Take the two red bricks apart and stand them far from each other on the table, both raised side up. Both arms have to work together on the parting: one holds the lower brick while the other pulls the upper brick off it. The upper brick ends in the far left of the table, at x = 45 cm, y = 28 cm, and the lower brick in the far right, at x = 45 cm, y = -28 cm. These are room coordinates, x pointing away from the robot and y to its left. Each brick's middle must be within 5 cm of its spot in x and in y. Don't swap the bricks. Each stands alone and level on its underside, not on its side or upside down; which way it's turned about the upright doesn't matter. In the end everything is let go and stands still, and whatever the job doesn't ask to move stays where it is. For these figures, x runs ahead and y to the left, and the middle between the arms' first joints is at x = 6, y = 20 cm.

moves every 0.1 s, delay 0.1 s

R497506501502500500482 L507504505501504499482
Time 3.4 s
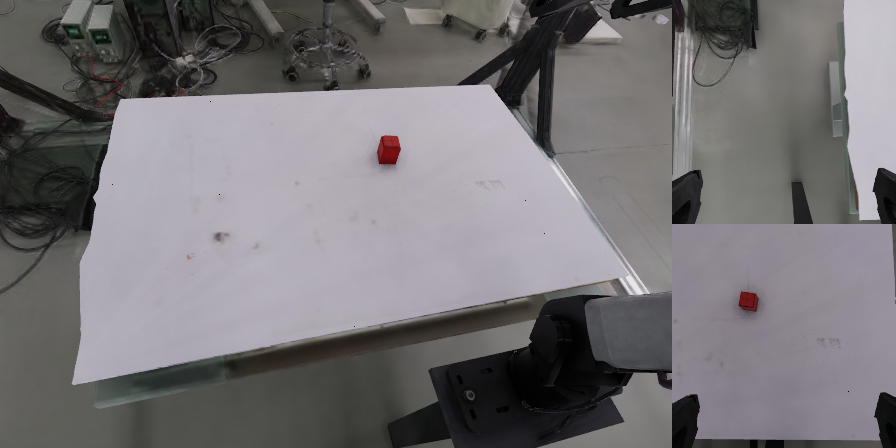C555 R566533339488587547597501523090 L395534302490587549598501519090

R494511502503501500482 L515509510502508498482
R485525503508502501490 L532519522504517496490
R479531507513503502500 L548525532507526494500
R474541511518505503500 L560528540511533492500
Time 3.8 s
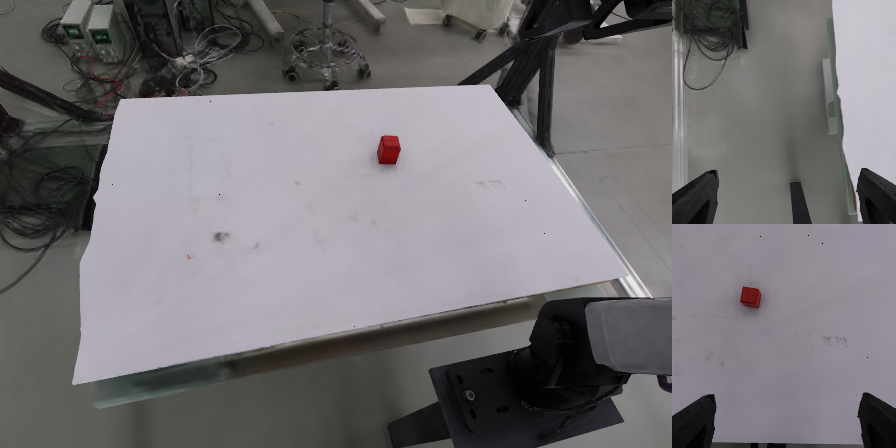C555 R563541337487587547597501524072 L400539306496587549599499510072

R472542519523508503500 L565528545514536491500
R471543526526509504500 L567527549515538491500
R471540530528511505500 L569527551516539490500
R473536534530512506500 L569528552516540490500
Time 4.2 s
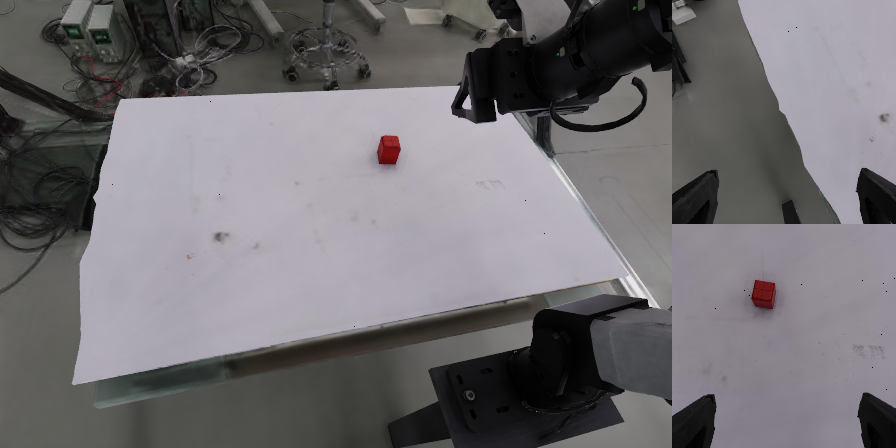C555 R553562336488582556597499523072 L419551317522583551596490475072

R473533535532512507500 L570528550516540489500
R475532536532512508500 L572527548517540489500
R475531537532512509500 L573527545517541488500
R478525537531511509500 L572526540516540488500
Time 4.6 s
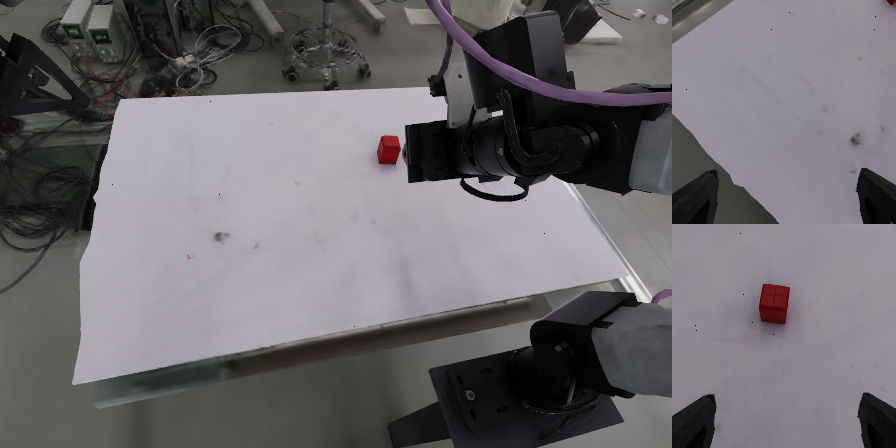C555 R545585339491571570598494518072 L439565332548575545579486440072

R480516537532511511500 L569523538516539488500
R484502537531510512500 L561512534517534489500
R485493535530508513500 L554505528516530489500
R488482530526506512500 L540500518512523491500
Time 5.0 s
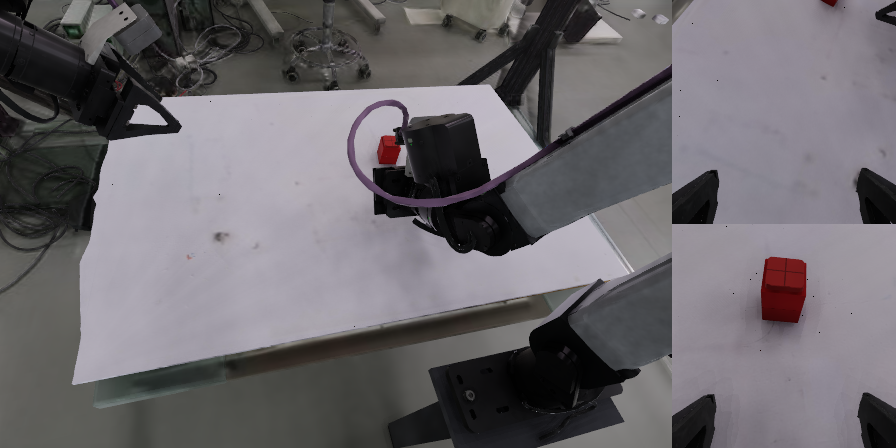C555 R541603344496561579599491511072 L458578343567567531552486416072

R490479524522505511500 L530498512509518492500
R493476517517504509500 L519496504506512494500
R496481511512503506500 L512494500504508495500
R498485506508502504500 L509494498502506496500
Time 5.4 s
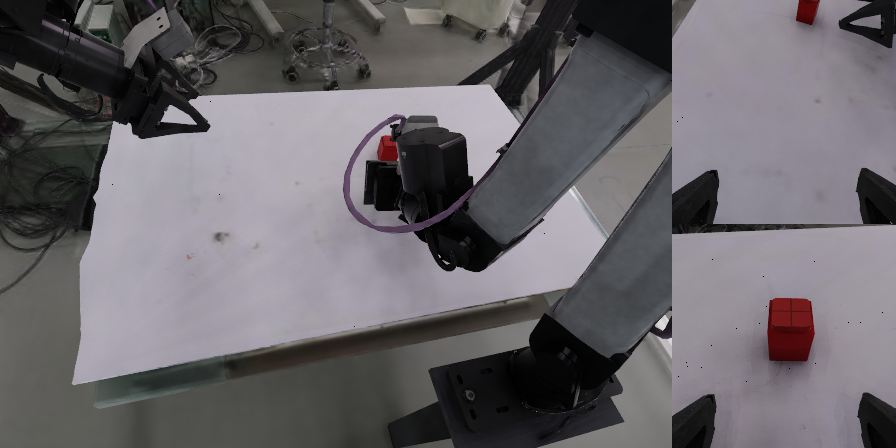C555 R539602350495547588600497507072 L466579347574562526539491408072

R499490504506501503500 L508494499501505496500
R500494502504501502500 L507495499500504496500
R500496501503501501500 L507495498500504496500
R501497500 L506498497499503497500
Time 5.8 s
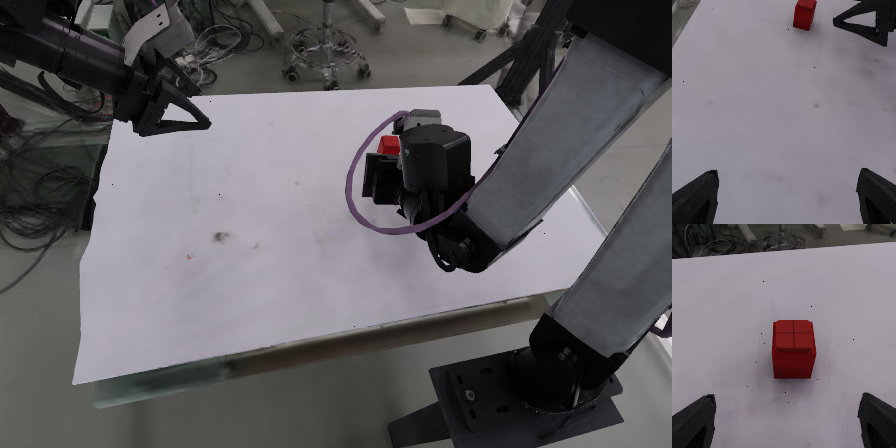C555 R538599351495543590600500506072 L466578347576560525536493407072

L504500497499502498500
L503501498
hold
hold
